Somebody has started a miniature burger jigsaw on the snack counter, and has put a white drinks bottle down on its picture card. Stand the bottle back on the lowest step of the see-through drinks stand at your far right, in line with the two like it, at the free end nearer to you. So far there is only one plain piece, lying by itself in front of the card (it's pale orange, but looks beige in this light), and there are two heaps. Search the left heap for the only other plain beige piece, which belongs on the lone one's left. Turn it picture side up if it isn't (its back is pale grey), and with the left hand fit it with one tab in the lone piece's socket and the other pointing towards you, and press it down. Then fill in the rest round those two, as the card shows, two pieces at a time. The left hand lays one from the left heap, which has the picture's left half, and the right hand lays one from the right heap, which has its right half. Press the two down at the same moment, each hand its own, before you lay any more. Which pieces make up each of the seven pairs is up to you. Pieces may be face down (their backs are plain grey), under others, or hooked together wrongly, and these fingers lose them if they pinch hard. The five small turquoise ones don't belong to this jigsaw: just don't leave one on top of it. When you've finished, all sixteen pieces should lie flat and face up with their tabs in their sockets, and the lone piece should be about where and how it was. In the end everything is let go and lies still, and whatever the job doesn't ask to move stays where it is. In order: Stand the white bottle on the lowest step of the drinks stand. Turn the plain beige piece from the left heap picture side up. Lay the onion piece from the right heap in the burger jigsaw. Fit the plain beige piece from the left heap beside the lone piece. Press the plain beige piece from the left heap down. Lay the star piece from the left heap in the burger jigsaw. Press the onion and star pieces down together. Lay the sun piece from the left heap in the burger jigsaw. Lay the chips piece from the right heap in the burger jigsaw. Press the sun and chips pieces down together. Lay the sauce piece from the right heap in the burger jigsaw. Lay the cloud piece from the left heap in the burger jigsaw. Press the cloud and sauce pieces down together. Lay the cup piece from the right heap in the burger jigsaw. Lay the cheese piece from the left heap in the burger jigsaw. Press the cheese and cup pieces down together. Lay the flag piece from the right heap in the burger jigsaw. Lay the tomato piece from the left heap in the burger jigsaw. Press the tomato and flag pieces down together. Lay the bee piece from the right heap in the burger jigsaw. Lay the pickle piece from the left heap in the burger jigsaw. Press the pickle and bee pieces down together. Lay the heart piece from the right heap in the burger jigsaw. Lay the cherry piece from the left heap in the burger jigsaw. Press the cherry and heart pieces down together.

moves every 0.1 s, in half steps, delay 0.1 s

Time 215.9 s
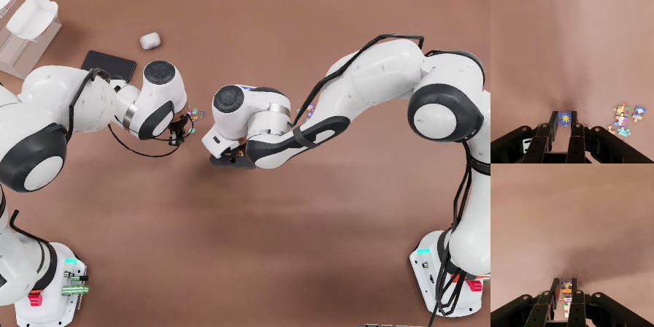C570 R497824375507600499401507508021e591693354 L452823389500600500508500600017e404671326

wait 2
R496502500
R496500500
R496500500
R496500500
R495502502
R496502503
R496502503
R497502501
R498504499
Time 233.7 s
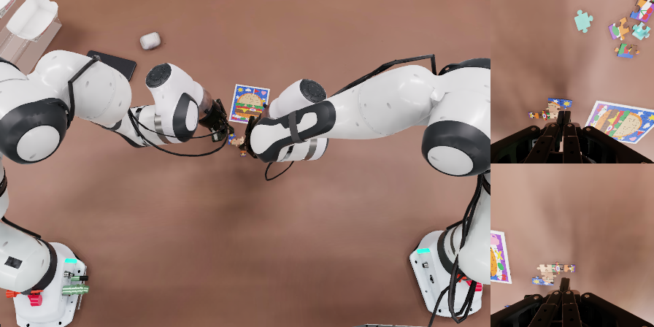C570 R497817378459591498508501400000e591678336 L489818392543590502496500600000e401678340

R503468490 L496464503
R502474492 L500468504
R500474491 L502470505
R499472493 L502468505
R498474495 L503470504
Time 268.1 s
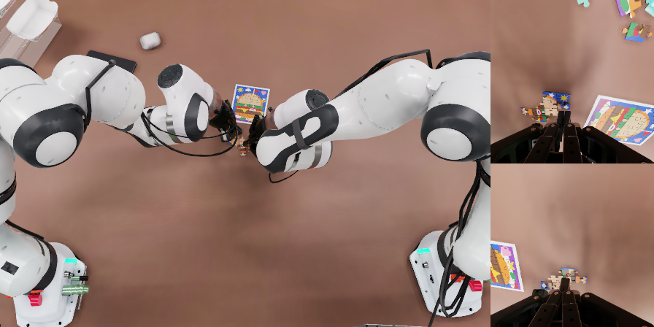C570 R499821382457590508502510401000e593682343 L495822393542591501494502600000e407682340

R501496503
R499496502
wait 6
R500500500 L498502499
R500504500 L498504499
R501508498 L497508496
R501510498 L497510496
R503514499 L497514496
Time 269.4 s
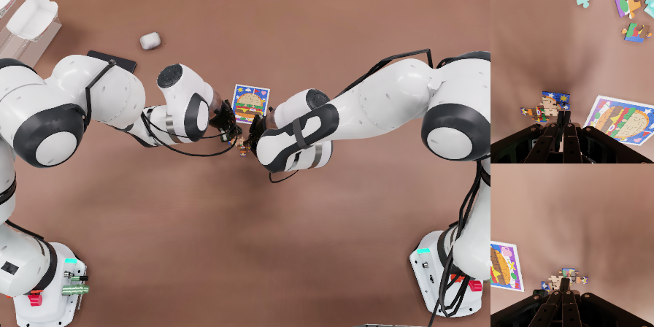C570 R499821382457590508502510401000e593682343 L495822393542591501494502600000e407682340

R504520497 L496518495
R504524497 L497520494
R505526496 L497520496
R506528494499500497500 L496520491
R508530493 L493518487
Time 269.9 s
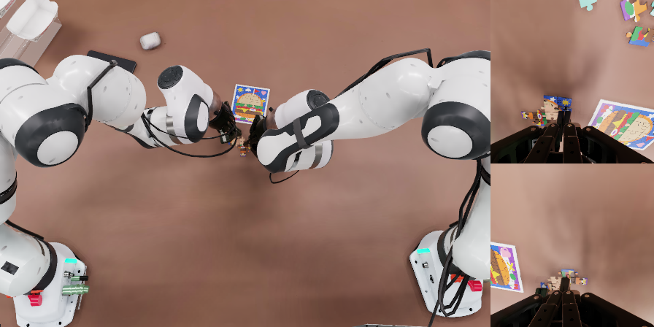C570 R500821382457590508502510401000e593682344 L494824392542591500494502600000e408682341

R509528491497500496500 L491518484500500500500
R510528490 L488518480
R508524493 L487518482
R506522494 L487518482
R504520497 L488516484
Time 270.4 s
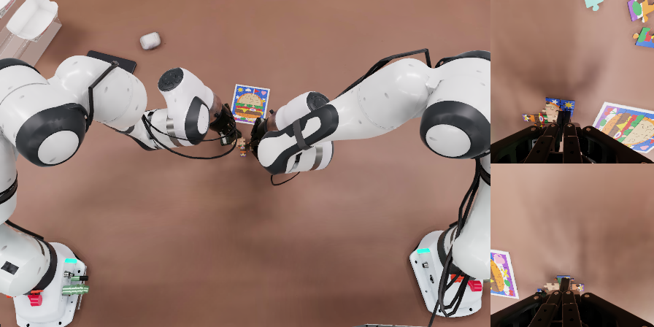C570 R501823381458590507503509400000e593682344 L494825391542591500494503600000e408683341

R504518497 L490514488
R504518497 L490514488
R503518499 L490514490
R499502502 L493500496
R497488505504500502500 L498488504503500499500
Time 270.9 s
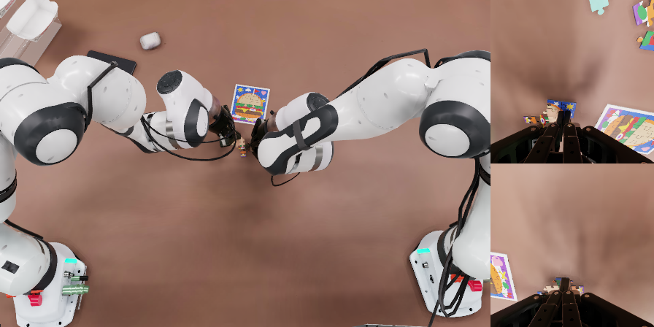C570 R501824381458591507503509400000e593683344 L494825390542591501494502600000e407683341

R494476508 L502476510
R493464510 L505464516
R492458507499500502500 L500456516
R492454507496498500500 L498450517
R494448503491496500500 L492442514
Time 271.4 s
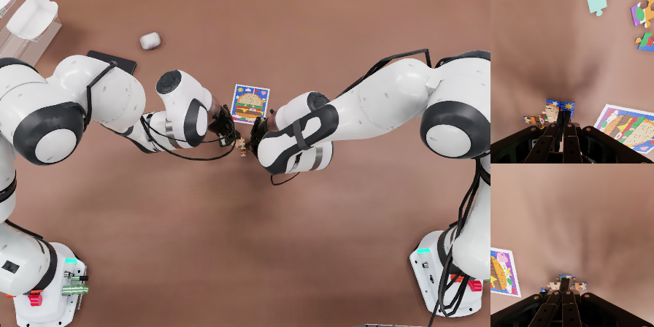C570 R501822382458590508503510401000e593682344 L494824391542591501494502600000e407682341

R494444503489496499500 L488434510
R495440502487496500500 L484430505
R495440502487496500500 L480428503502500501500
R496446500488496498500 L479430500
R497452501489498499500 L481434501
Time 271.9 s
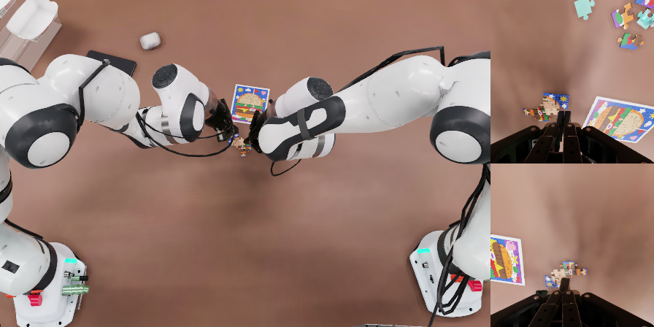C570 R500816382457590501506504400000e596678340 L492819393542591503494500600000e405679339

R498464499492500498500 L487446500
R498474499495500497500 L491456500
R499480497 L494462499
R499484497 L498466499
R498484499 L497466501
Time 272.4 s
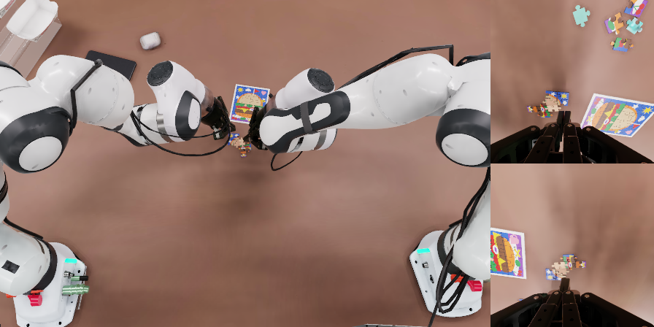C570 R500812382457590498508502400000e597676339 L490816392542591503494499600000e403676336

R500484500 L499468502
R499484502 L501476498
R500486500 L502488496
R500492500 L501498494
L501506498
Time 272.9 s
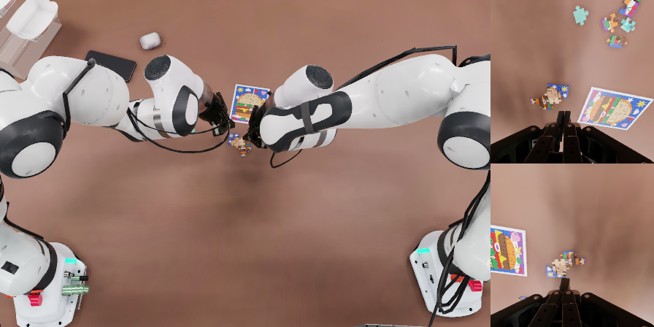C570 R499810382458591497507500400000e598675337 L490811393542591503493500600000e402674333

R503504499 L499508502
R504506500 L500508504
R504506500 L502506505
R503506499 L503506506
R503506499 L504506505
R503506499 L504506505
R503506499 L504504505
R500504500 L504504505
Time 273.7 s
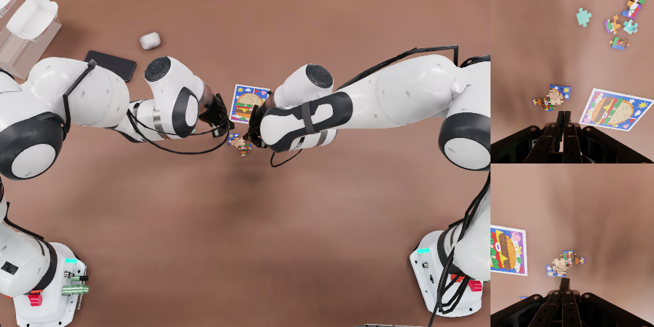C570 R500810382458591497507500400000e598675337 L489811392542591503493500600000e402673333

L504504505
L504504505
L504504505
L503502506
L503500506
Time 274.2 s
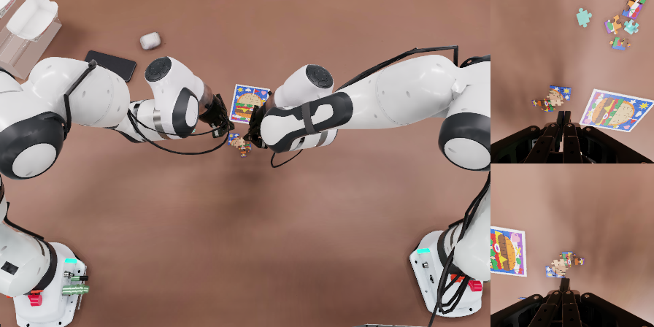C570 R500810382459591497507500400000e598675337 L490812392542591502494500600000e403674333

L502500505
hold
hold
hold
hold
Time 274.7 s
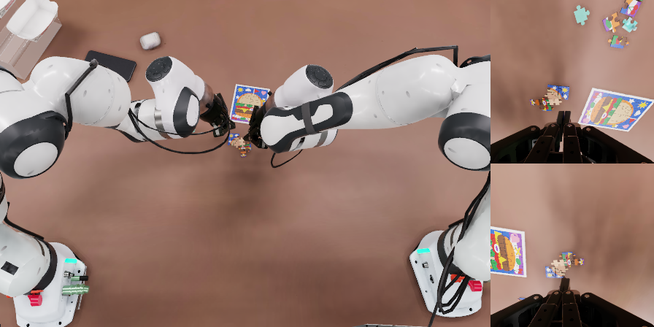C570 R500810382459591497507500400000e598675337 L490812393542591503493500600000e403674333

hold
hold
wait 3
R511500508500494496500 L484498505501506507500
R525500518500488491500 L466498513500512516500
R546500529501480485527 L439500524498516524531
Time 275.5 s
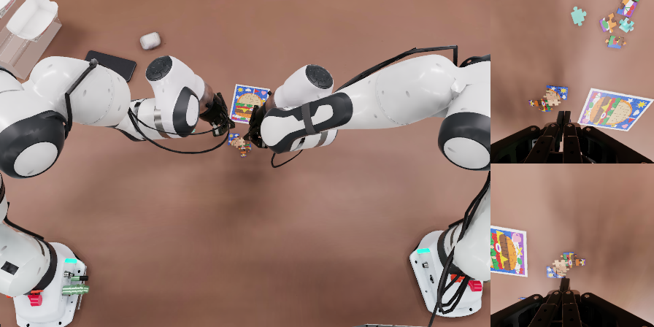C570 R500811383459591497509501400000e598675337 L489812393541591503495499600000e403674334

R561496539501476480527 L420496530496516529531
R553492533502480483525 L432488525497512523529
R555486532502482483512 L431482522497512523518
R560482528504480484500 L428480520499514522506
R566480529504478484500 L421482521498514524500
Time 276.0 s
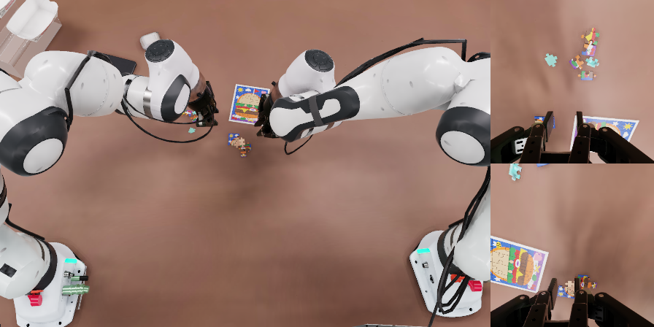C570 R509813391469595496522503402027e599675339 L476815401526596500507499600031e402674334

R576480536504476484500 L416486525500514525500
R583480540507474483500 L415490527499514527500
R586480544507474483500 L418492526501514528500
R587484544507474483500 L432500520500512525500
R590486544507474483500 L447508515502510522500
